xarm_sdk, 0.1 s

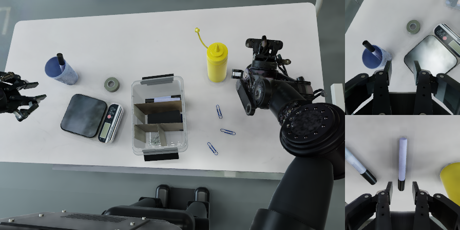R 495 -304 63, 40 -6 -92, 12 99 -1, 38. L 375 310 237, 47 -22 -86, -78 -55 -29, 38. Camera 161 -193 851, 24 17 -95, 7 -98 -16
right.set_servo_cartesian([495.5, -304.2, 63.0, -179.1, 23.7, 173.6])
right.set_gripper_position(371)
left.set_servo_cartesian([375.4, 309.5, 237.1, -161.5, -25.6, -63.0])
left.set_gripper_position(372)

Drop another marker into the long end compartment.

right.set_servo_cartesian([495.4, -303.1, 55.9, -179.6, 23.6, 172.4])
right.set_gripper_position(379)
left.set_servo_cartesian([375.5, 309.3, 237.3, -161.5, -25.6, -63.0])
left.set_gripper_position(378)
